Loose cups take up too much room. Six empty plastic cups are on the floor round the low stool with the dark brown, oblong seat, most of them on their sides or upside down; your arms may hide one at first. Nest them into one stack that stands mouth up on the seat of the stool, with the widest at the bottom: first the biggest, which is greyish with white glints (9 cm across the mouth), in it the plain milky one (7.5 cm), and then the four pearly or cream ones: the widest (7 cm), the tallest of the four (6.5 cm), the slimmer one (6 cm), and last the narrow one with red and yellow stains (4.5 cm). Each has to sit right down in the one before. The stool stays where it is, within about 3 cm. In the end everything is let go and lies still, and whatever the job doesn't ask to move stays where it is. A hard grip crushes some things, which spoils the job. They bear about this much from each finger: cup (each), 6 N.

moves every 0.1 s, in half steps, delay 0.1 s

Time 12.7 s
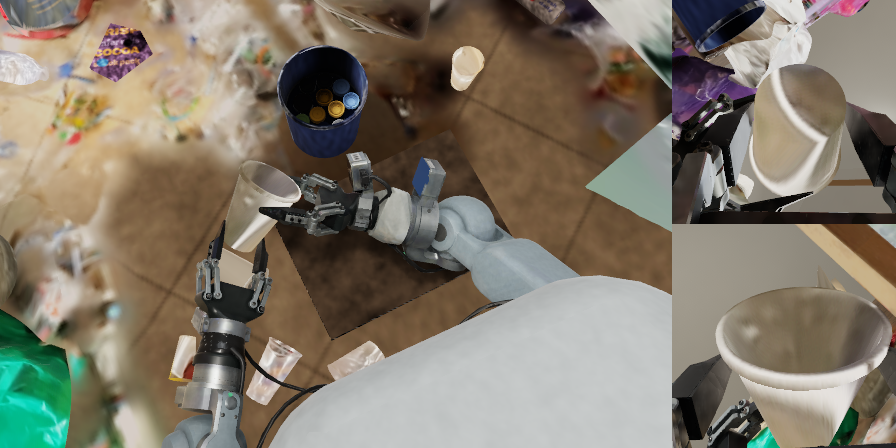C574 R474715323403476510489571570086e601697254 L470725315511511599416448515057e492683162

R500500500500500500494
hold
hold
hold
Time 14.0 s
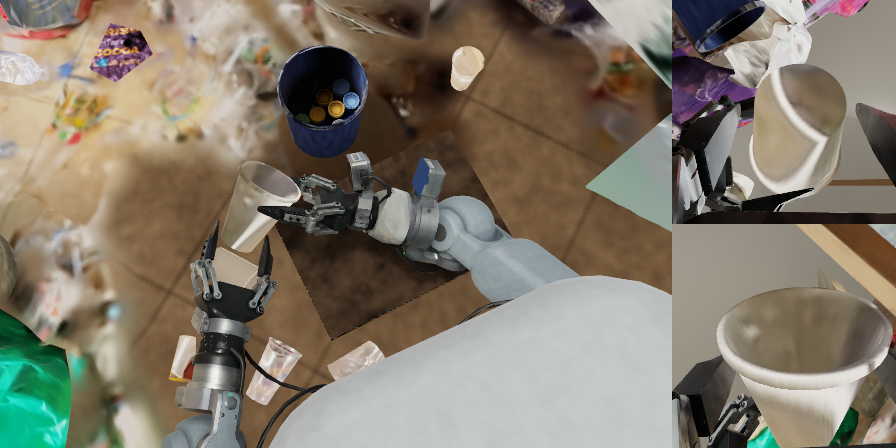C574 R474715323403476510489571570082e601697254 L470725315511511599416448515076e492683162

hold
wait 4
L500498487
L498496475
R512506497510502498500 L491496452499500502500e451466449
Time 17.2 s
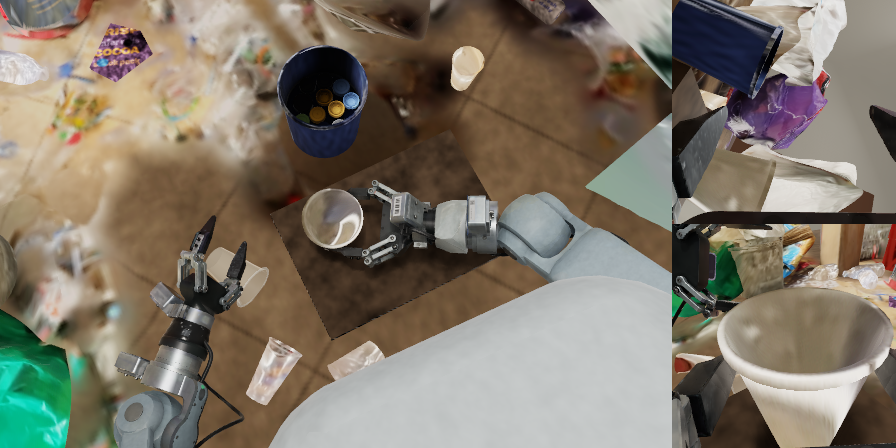C574 R498744321404526511512500599082e624684252 L464741319532510594468407521089e450687170

R497506497 L518516490520540558500e399478537
R497504497 L521518488521544556500
R497502497 L515518487521544554500
L511518485522544552500
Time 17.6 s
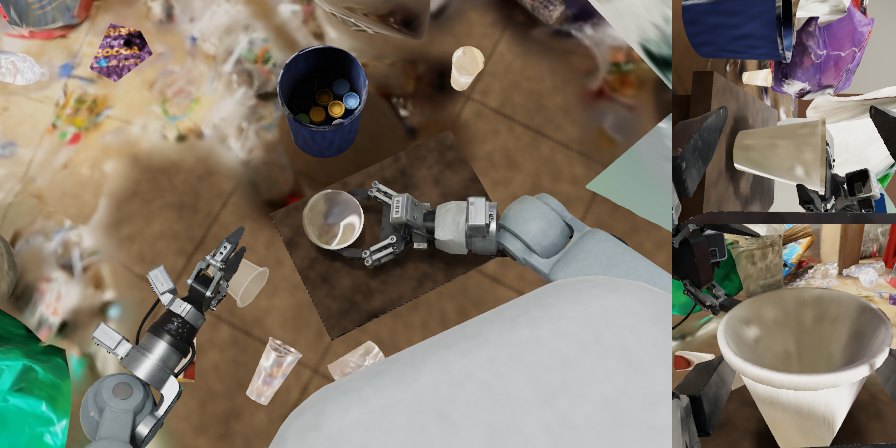C574 R498745321404527511512500599082e623684252 L469744316555515582515401508089e433684178

R497500497 L508518484523546550500e423472553
R497500497 L506518483523548550500e428470557
L505520480521550549500
L507518481523552546500
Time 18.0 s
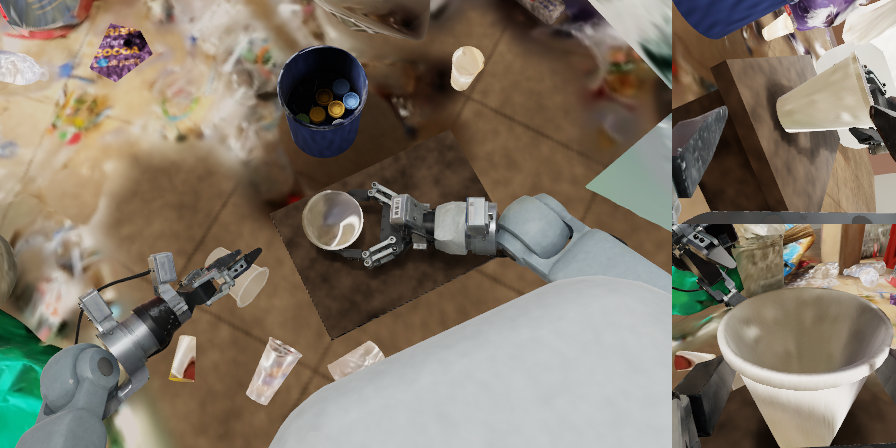C574 R498745320404526511511500599082e623684252 L472748312573527563549415480089e419679188

L502520481523554546500
L500522480523554546500
L499520482524554544500
L502520481522554543500
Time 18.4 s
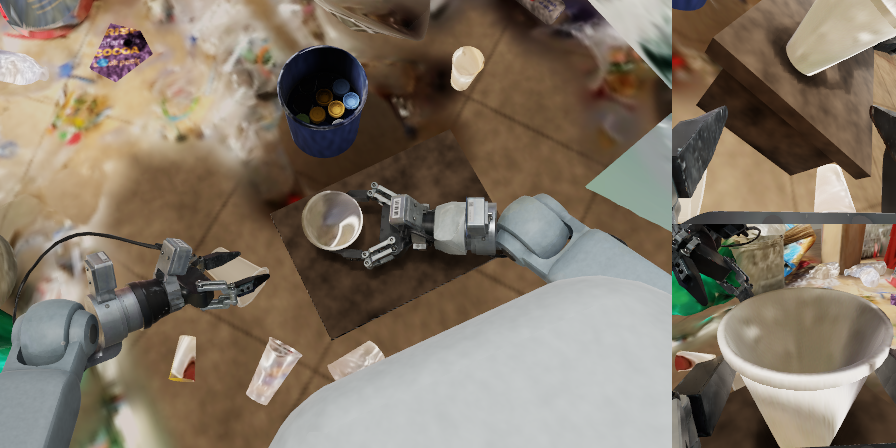C574 R498745320404526511511500599082e623685252 L472753306581546538559441445089e410674199

L503518484525554542500
L504516486525556540500
L502518486525558540500
L502518490525558540500
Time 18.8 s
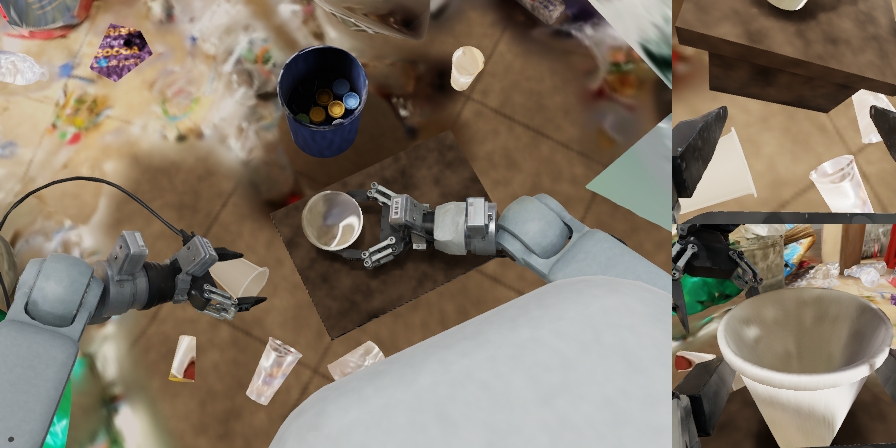C574 R498745320404526511511500599082e623685252 L472759302573566516545471415089e406671209

L504518491526556539500
L506518492526558539500
L505520489524558538500
L508518493525558536500
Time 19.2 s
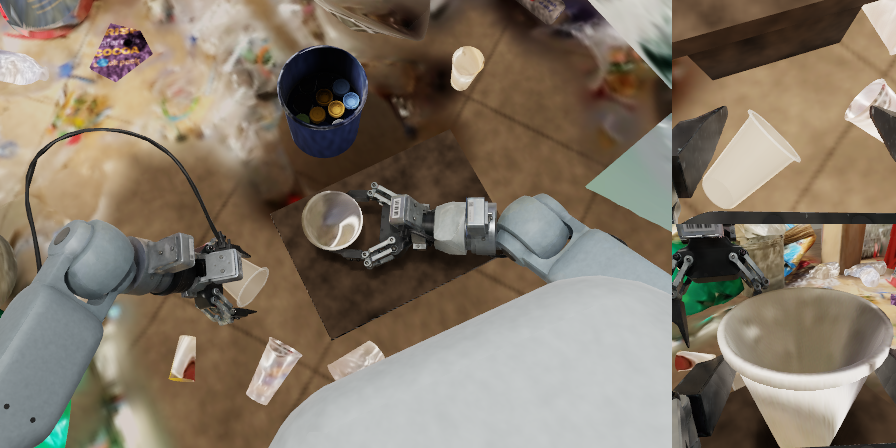C574 R498745320404526511511500599082e623685252 L470765300553585503510497401089e404668217

L502522490525560536500e504502526
L505524489526560534500e505504522
L507522490523556531500
L505520489522552530500
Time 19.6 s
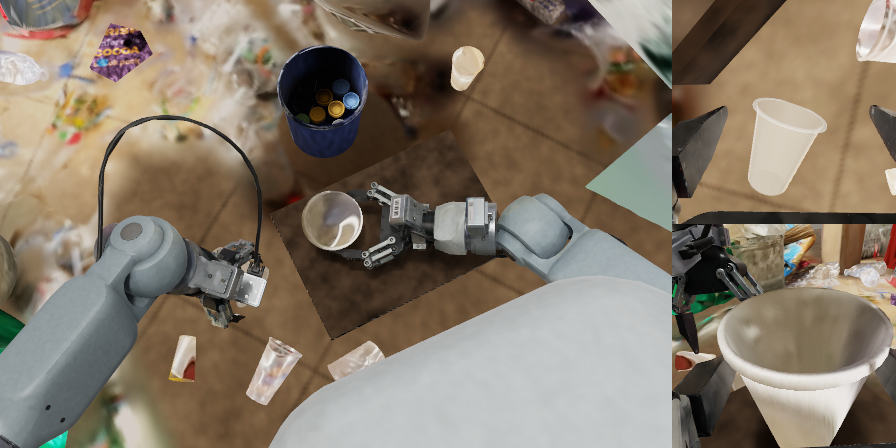C574 R498745320404526511511500599082e623685252 L469770298529596502466513407089e404668223

L504512495515536520500
L509506495508522512500
L502500501506510507500
L504498500
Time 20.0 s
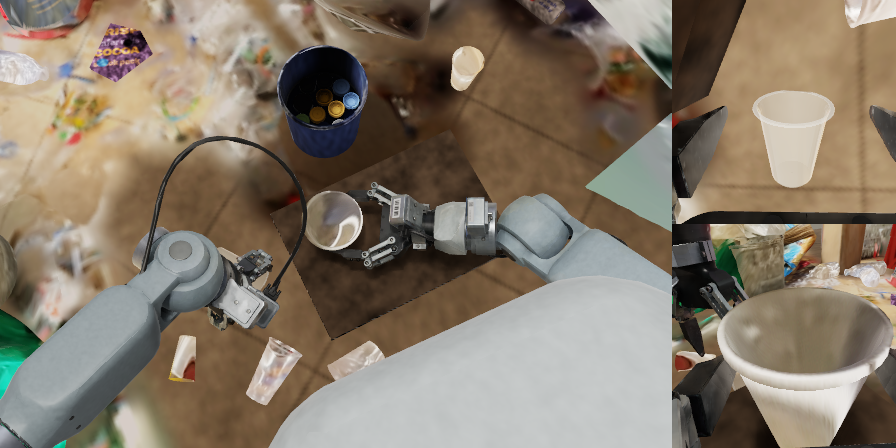C574 R498745320404526511511500599082e623685252 L469773298517598506444515419089e404668226

hold
hold
hold
R500500500500500500521 L497506503
R500500500500500500521 L496514505
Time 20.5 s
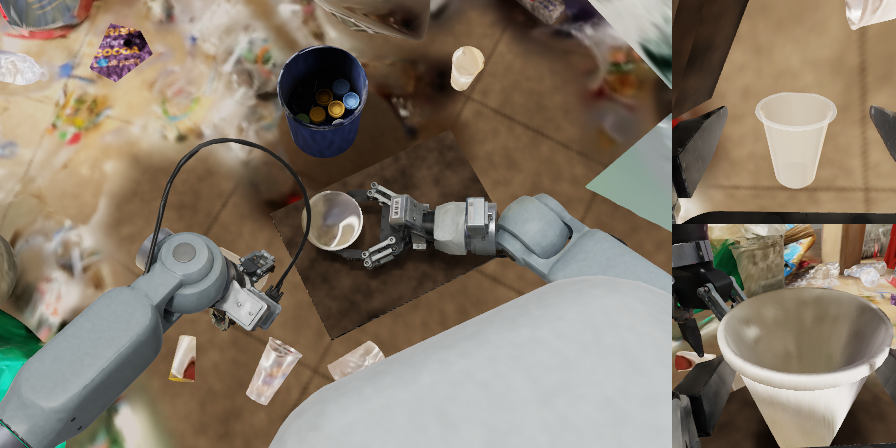C574 R498745320404526511511500599084e623685252 L469773298517598507443515419089e404668226

R500500500500500500515 L492526507
L492536507
R521494498 L490540508
R542490495 L490542508
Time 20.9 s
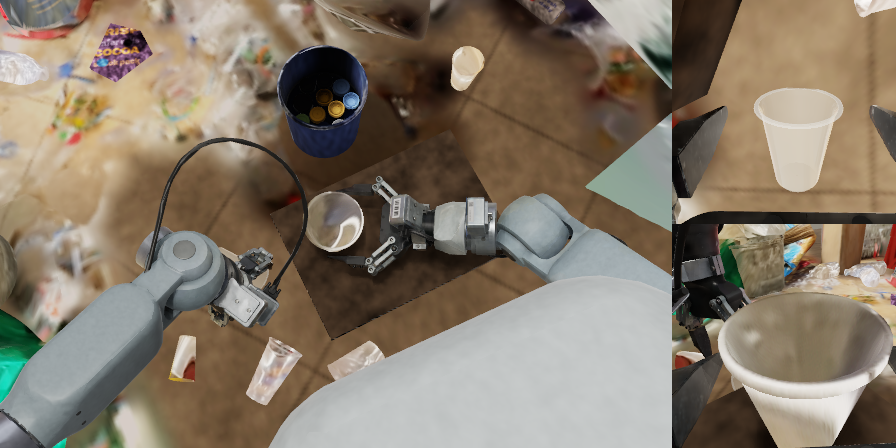C574 R498745320404526511511500599101e624683251 L468778300517598507443516419089e405669227

R565482493513510491500 L491542509
R573476485524522480500 L490542507
R556454464531516466500 L490540508
R537438453532508453500 L490540508
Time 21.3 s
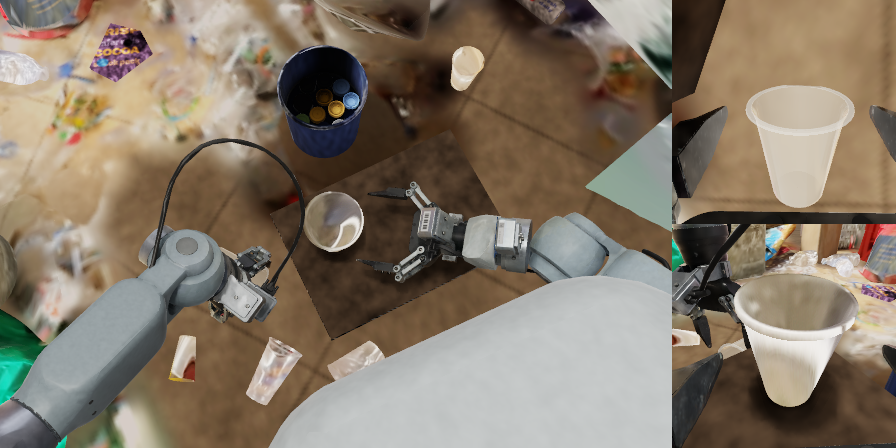C574 R511743318410536523519487597101e633674244 L466785302517598507443516419089e408672229

R522410462532492451500 L491538509
R517404464525480450500 L492536507
R520404485521466455500 L494526504
R522412490512456459500 L496518500
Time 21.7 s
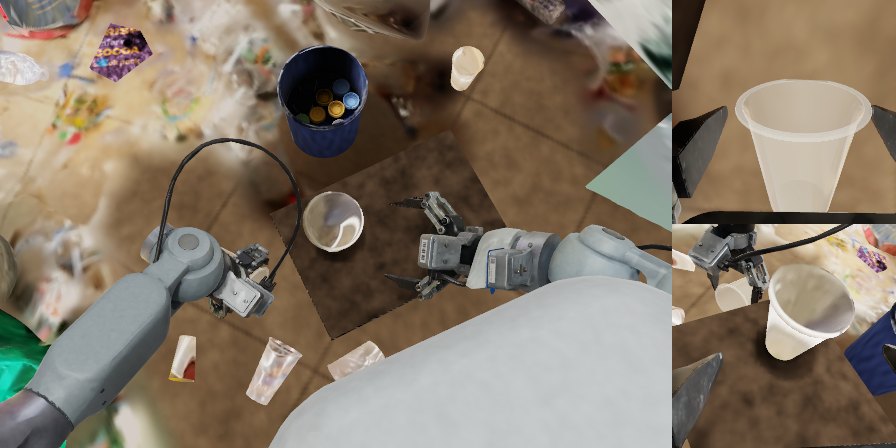C574 R519731311427563526502464593101e645656244 L465792305516598507443516419089e410674232

R535422516509450462500 L498510499
R539428525505444465500e521420659 L501504498
R545438536505448469500e507414642
R549444538504452473500
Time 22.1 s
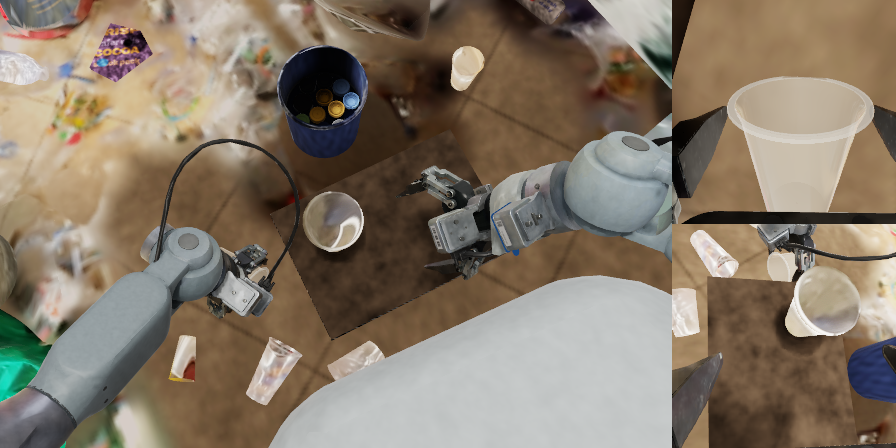C574 R527717311442581502458467584101e652641270 L464794305516598507443515419089e411674232

R539462531501468483500
R528478526502482490500
R513492510500492496500
R504496506
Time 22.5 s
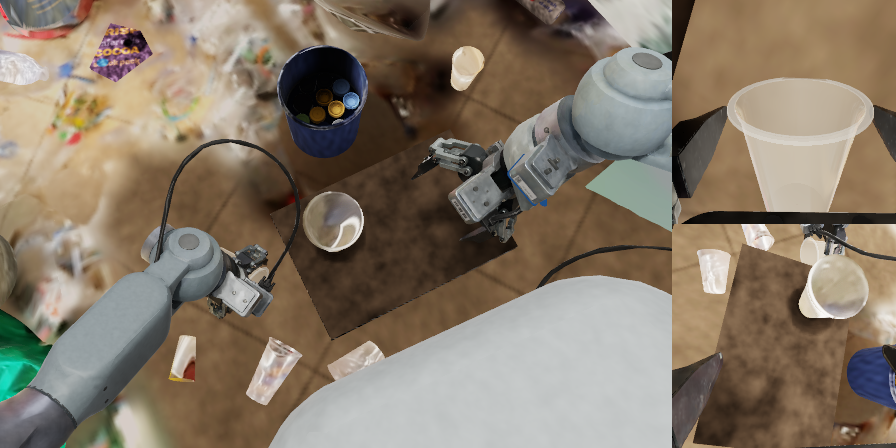C574 R534710316452587492437472573101e651630285 L464794305516598507443515419089e411674232

hold
hold
hold
L500500500500498500495
L500500500500498500495
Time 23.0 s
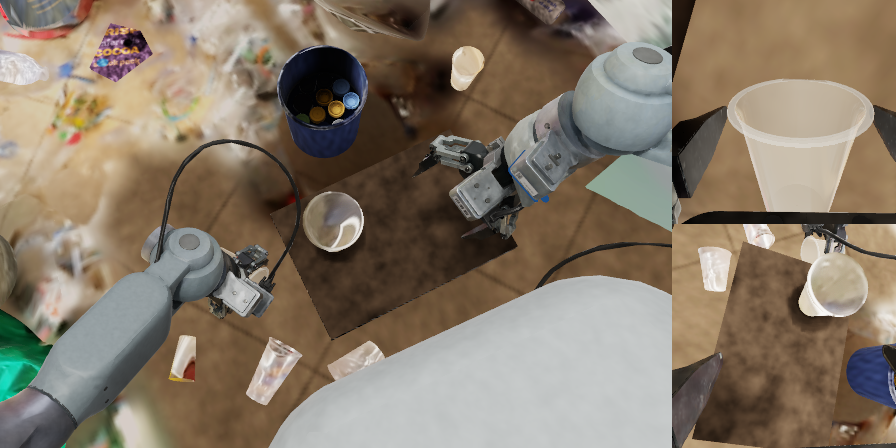C574 R534710316452587491437472573101e651629286 L465794304516598507443515419089e411674232

L500500500500498500494
L499500502500500500494
L499500502500500500494
L499498502500500500494
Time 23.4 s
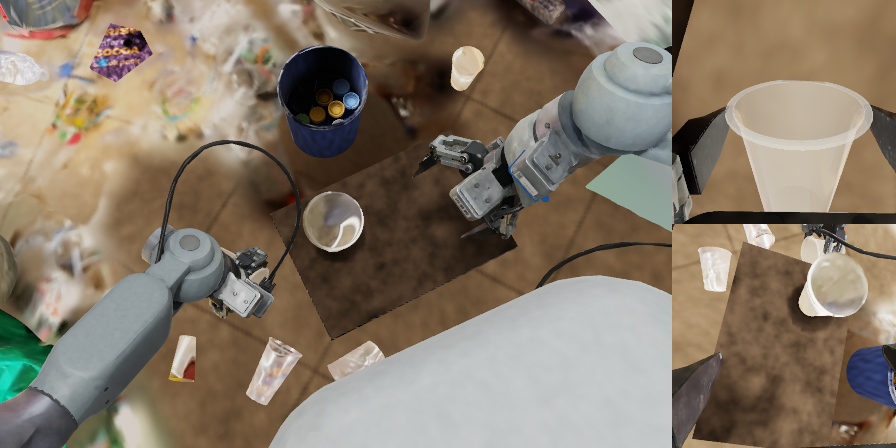C574 R534710316452587491437472573101e651629286 L465794304516598507443515419082e411675232

L499500502500498500494
L499500502500498500495
hold
hold
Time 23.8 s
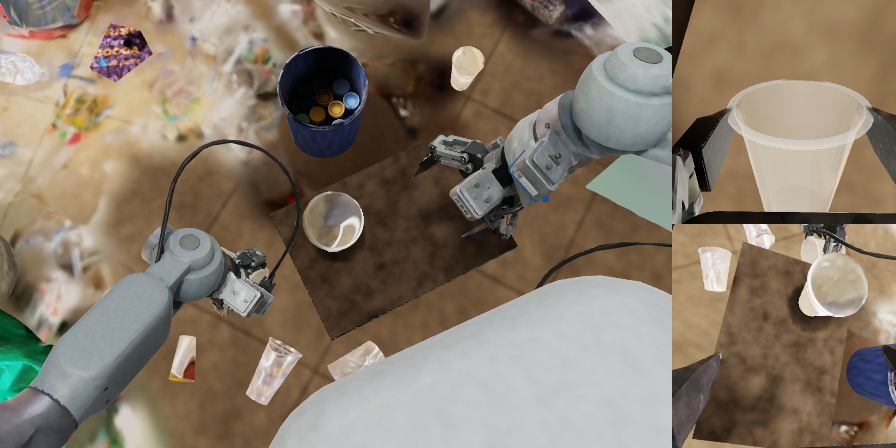C574 R534710316452587491437472573101e651629286 L465794304516598507444515419076e411674232

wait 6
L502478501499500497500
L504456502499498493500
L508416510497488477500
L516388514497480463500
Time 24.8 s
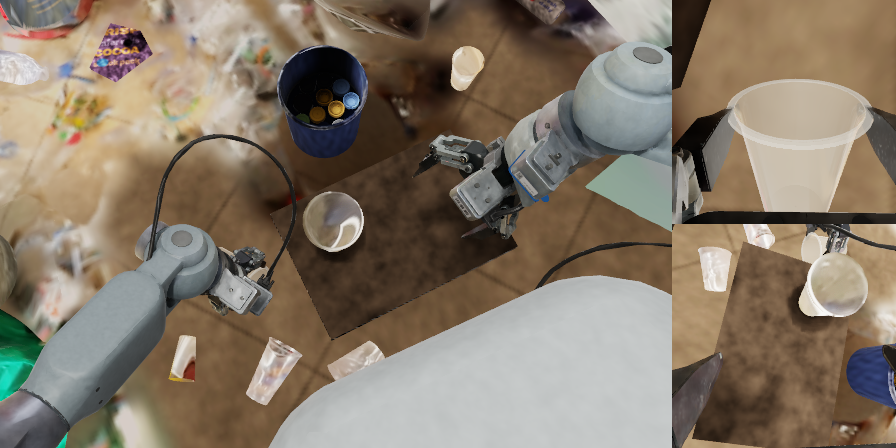C574 R534710316452587491437472573101e651629286 L466788304522597505447516417076e409672230

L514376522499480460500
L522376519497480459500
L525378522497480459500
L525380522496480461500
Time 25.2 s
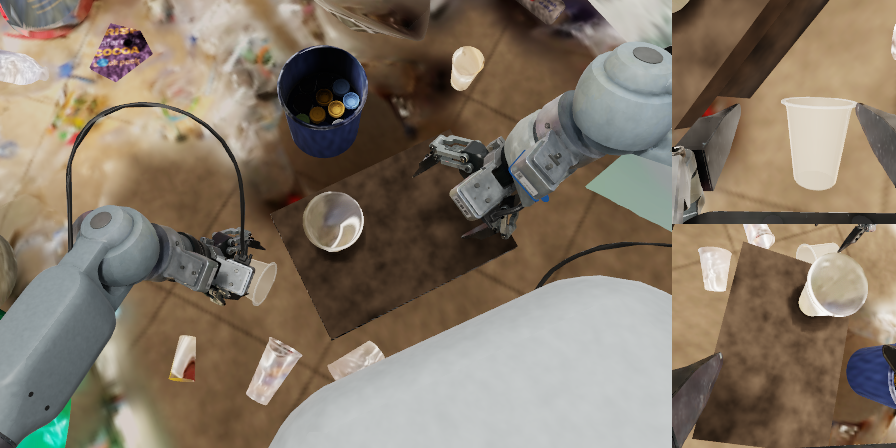C574 R534710316452587491437472573101e651629286 L471763306549587507468526409074e402666223

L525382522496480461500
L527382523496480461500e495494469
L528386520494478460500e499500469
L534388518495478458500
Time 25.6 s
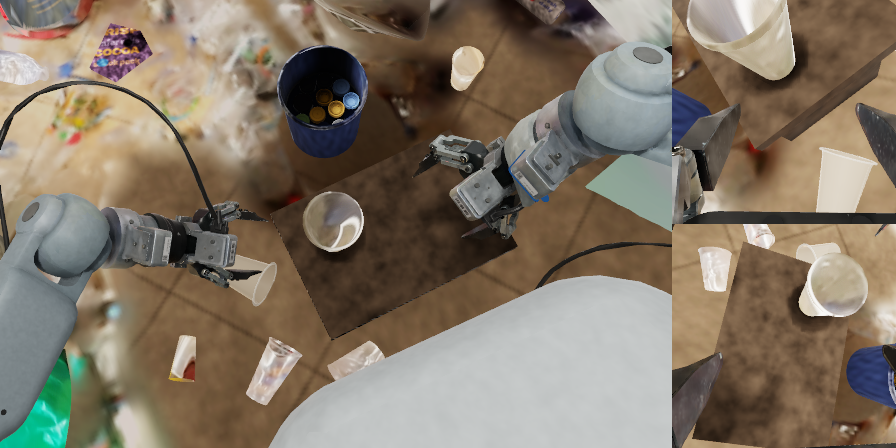C574 R534710316452587491437472573101e651629286 L477738311571569513491528404074e400663217

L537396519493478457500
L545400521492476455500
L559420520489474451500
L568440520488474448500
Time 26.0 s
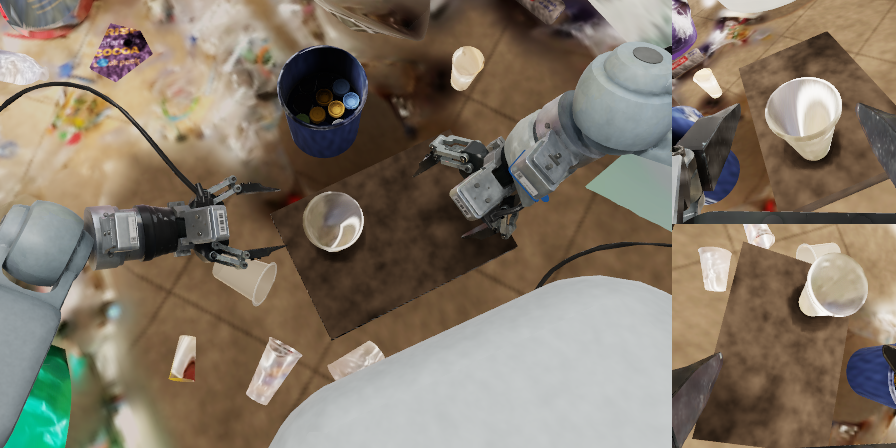C574 R534710316452587491437472573101e651629286 L487716316587542525517521404074e401664212

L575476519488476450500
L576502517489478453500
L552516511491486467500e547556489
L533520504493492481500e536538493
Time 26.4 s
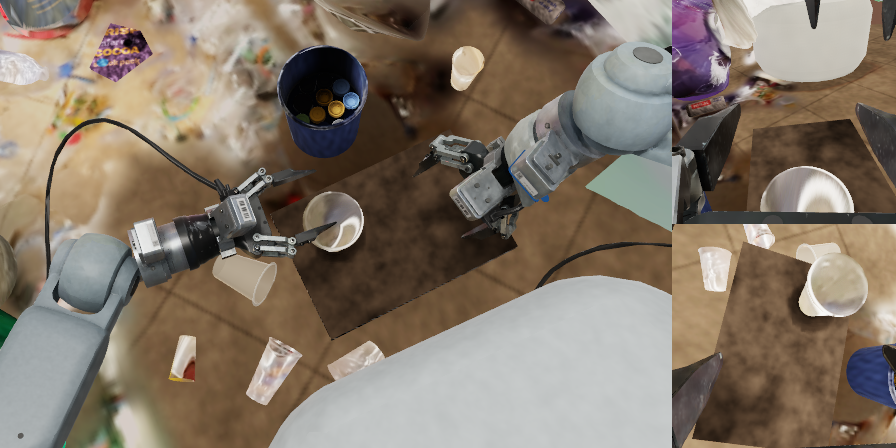C574 R534710316452587491437472573101e651629286 L501710321592513538537504407074e407673209

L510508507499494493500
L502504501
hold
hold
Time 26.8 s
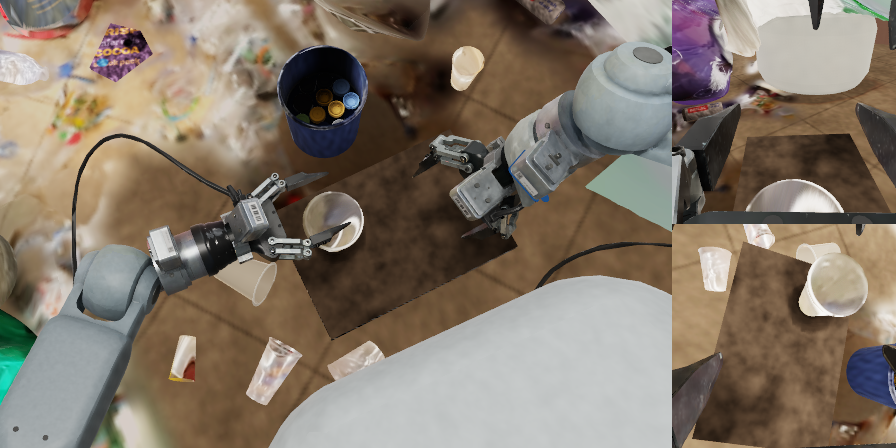C574 R534710316452587491437472573101e651629286 L504712321591509540540500408074e411677208

L489516491502502510515
L480532482504504520515
L462560467509510537510
L453580454513514552500
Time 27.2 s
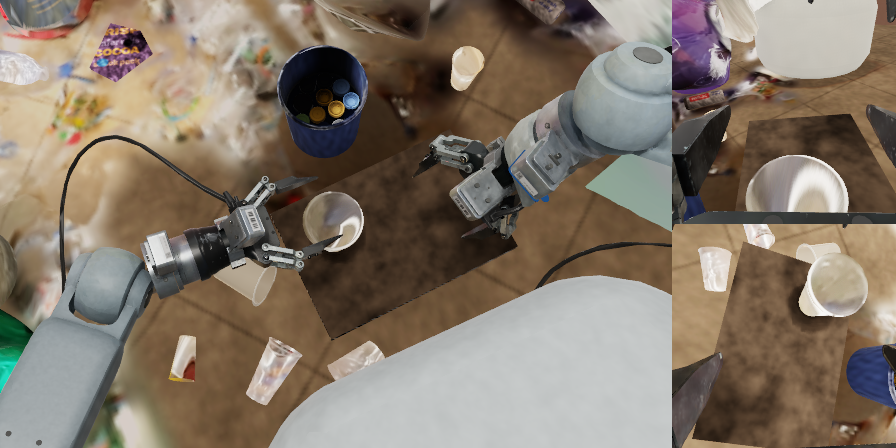C574 R534710316452587491437472573101e651629286 L501718318591518538538506408087e409674207

L445586453512514556500
L449584452510516555500
L453586454509518557500
L457586458507520556500
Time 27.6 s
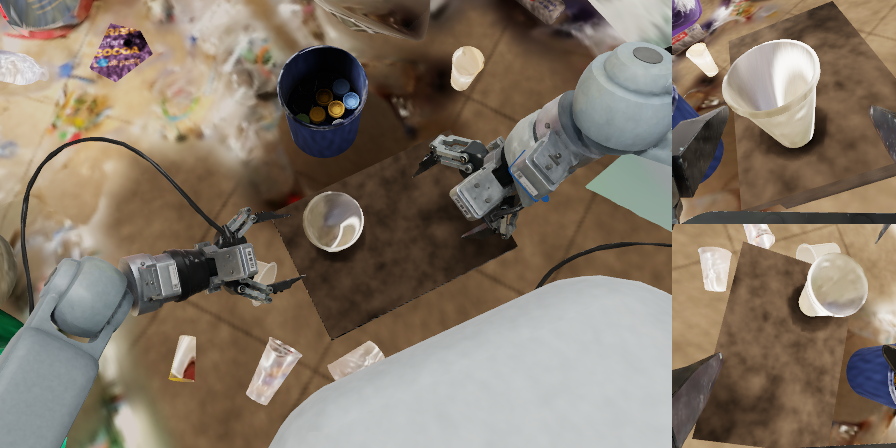C574 R534710316452587491437472573101e651629286 L488738309579552532520527406088e404667204

L466584460505520557500
L468584459504518559500
L476580462506518560500e508514506
L480580467507518562500e518526513
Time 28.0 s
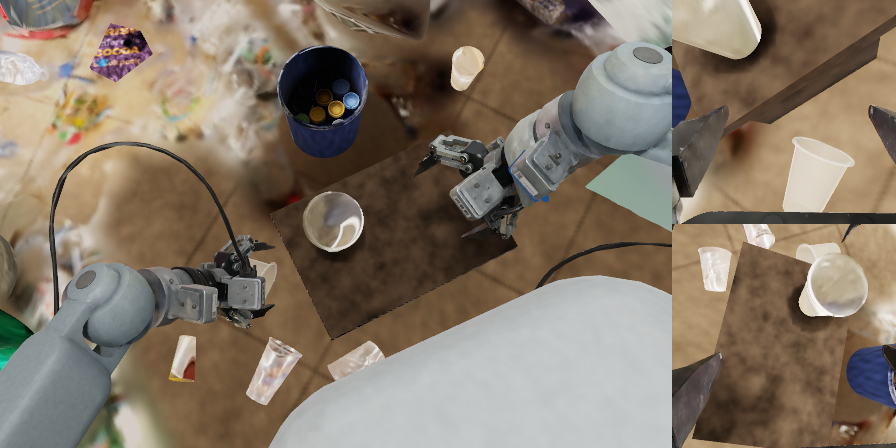C574 R534710316452587491437472573101e651629286 L476759301547585525490533406088e403666206

L498572475509518557500
L506570478508520550500
L509548489505514533500
L510530498503508521500
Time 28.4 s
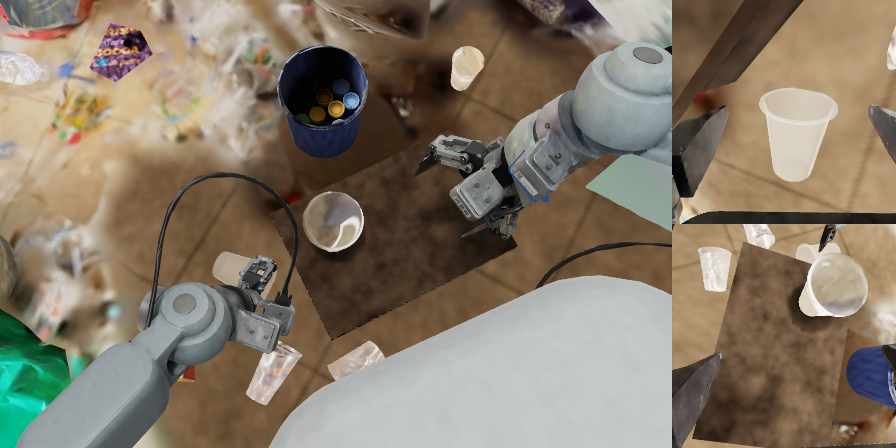C574 R534710316452587491437472573101e651629286 L475772298519594527469532410088e407672210

L502512501501504512500
L505504498
hold
hold
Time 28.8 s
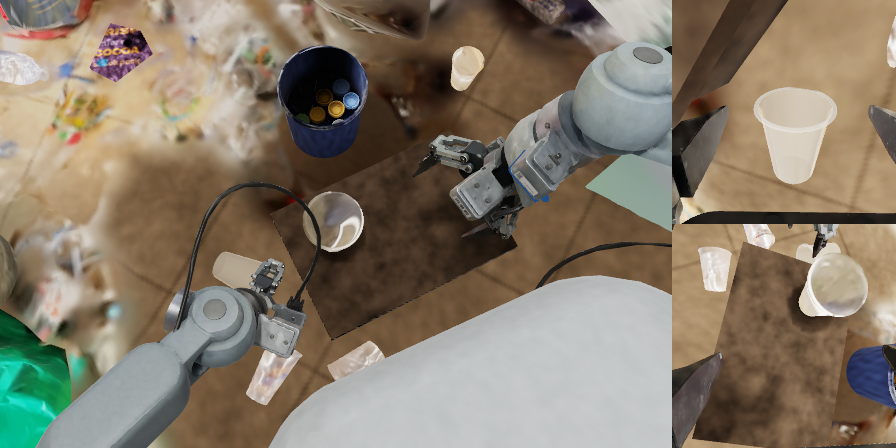C574 R534710316452587491437472573101e651629286 L475775298513595527465530411088e409674213

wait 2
L499510502
L495520506
L486536516
L481550522
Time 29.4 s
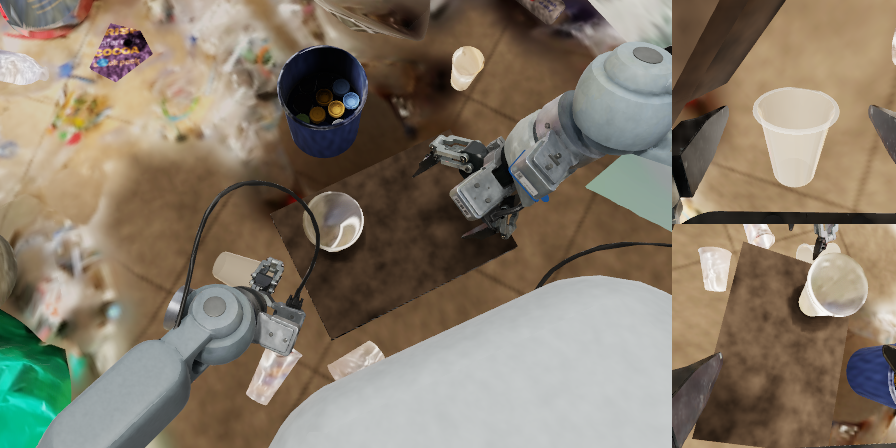C574 R534710316452587491437472573101e651629286 L475777299513595527464530412088e409675214

L478558525
L476558524
L477554522
L477550520
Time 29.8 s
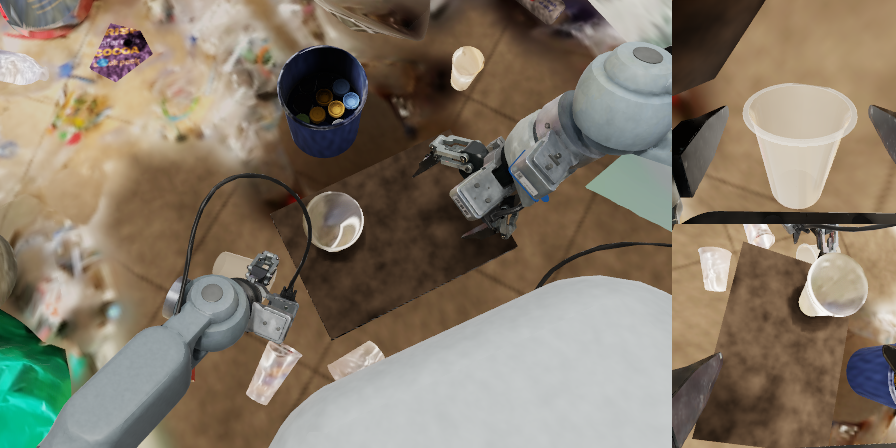C574 R534710316452587491437472573101e651629286 L472788304513595527464530412088e412678217

L484536515
L489522510
L496510505
hold
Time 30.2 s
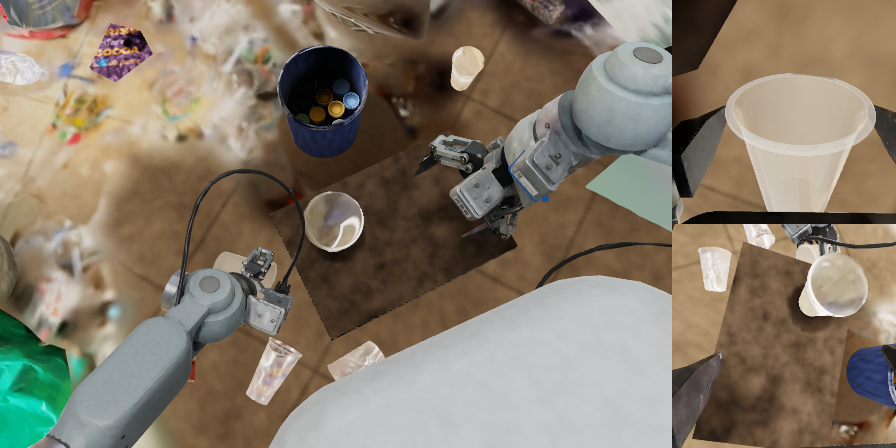C574 R534710316452587491437472573101e651629286 L469794307513595527465530411088e415680220

hold
hold
L500500500502500501495
L500500500502500501495
L501500498500500500494
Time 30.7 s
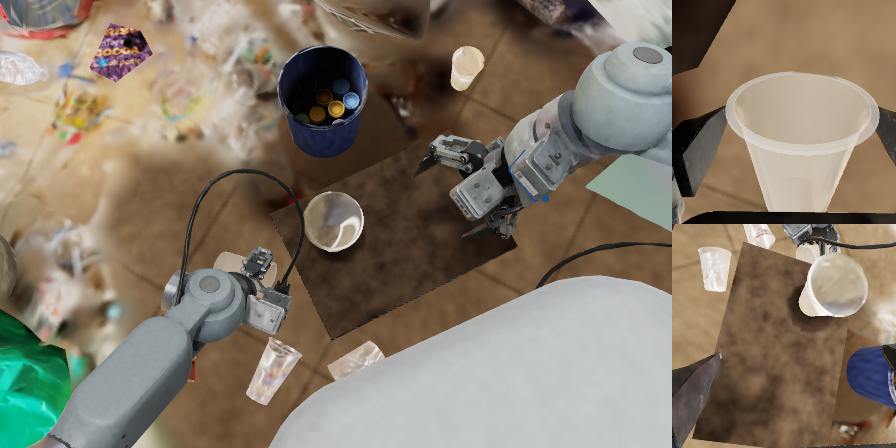C574 R534710316452587491437472573101e651629286 L469795307512595527465530411086e415680220

L501500498500500500494
L500500500500500500494
L500500500500500500494
L500500500500500500494
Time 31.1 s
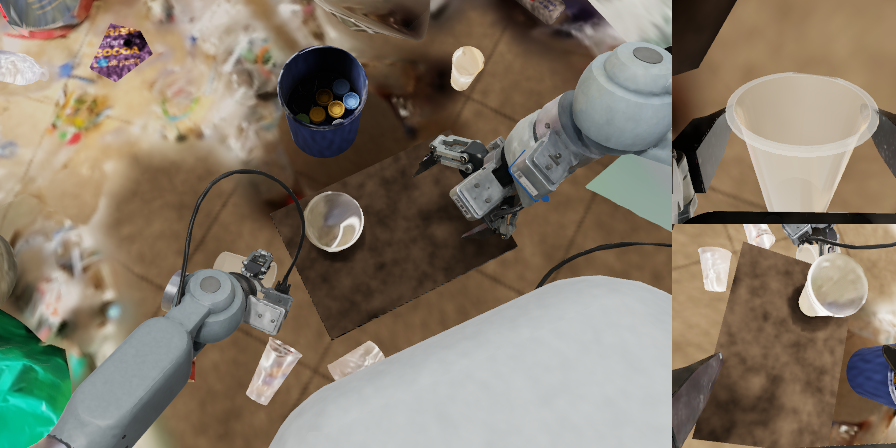C574 R534710316452587491437472573101e651629286 L469795307513595528465530411078e415680220

L500500500500500500495
hold
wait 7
L500478500499498497500
L500458500498498495500
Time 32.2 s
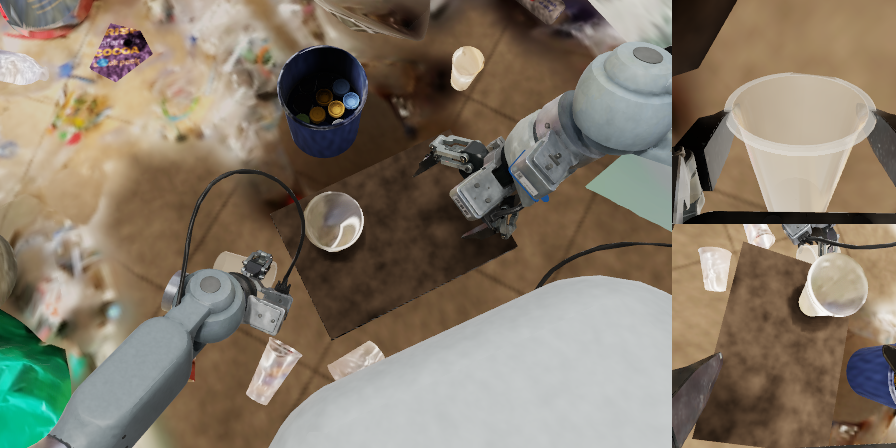C574 R534710316452587491437472573101e651629286 L469794306513595527465530411075e414680219

L501416507498492479500
L501384512496486465500
L498370519497484463500
L506370520497484463500
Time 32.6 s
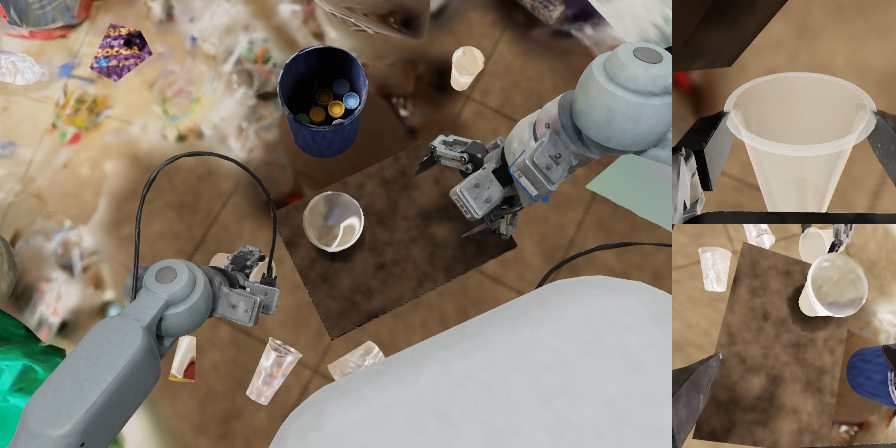C574 R534710316452587491437472573101e651629286 L470777305528593524477531408075e408673214

L516374518497484463500
L517376521497486463500
L524376524498486462500
L525380527498486462500e494490480
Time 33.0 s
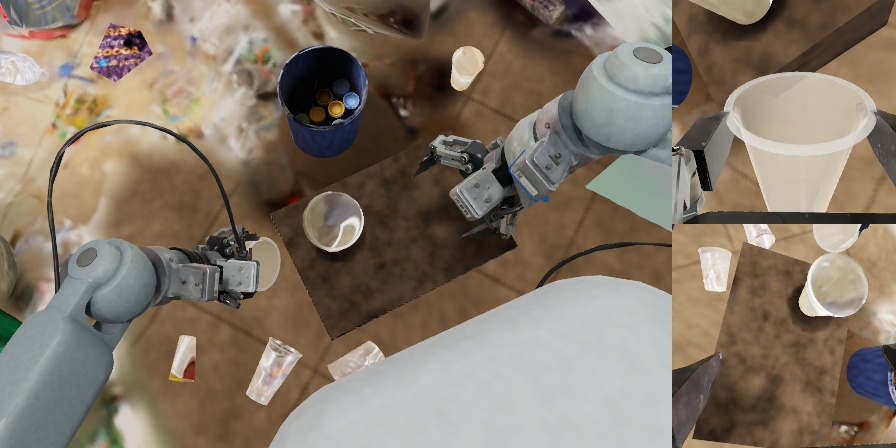C574 R534710316452587491437472573101e651629286 L474752308550583525497530405075e403667208

L530384525498486462500e501498483
L535386525497486459500
L541392526496486456500
L545400527495486454500
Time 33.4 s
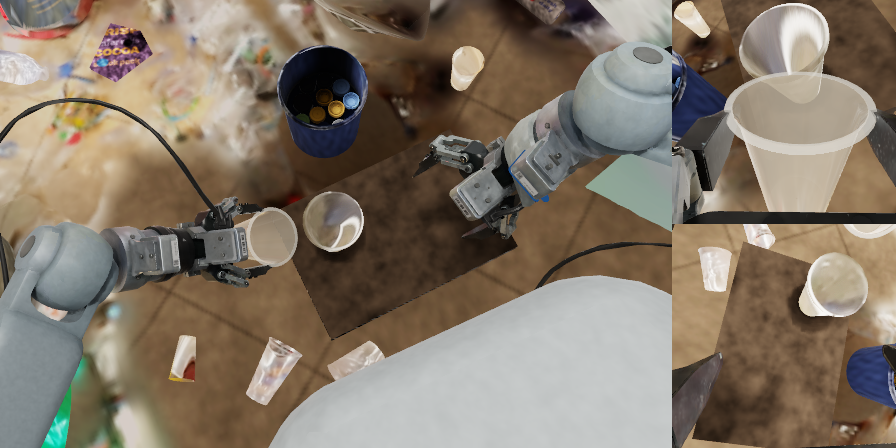C574 R534710316452587491437472573101e651629286 L482728312571565529516525404075e403666206

L558420527495484449500
L565438530494484447500
L570474525491486447500
L568500529491486452500
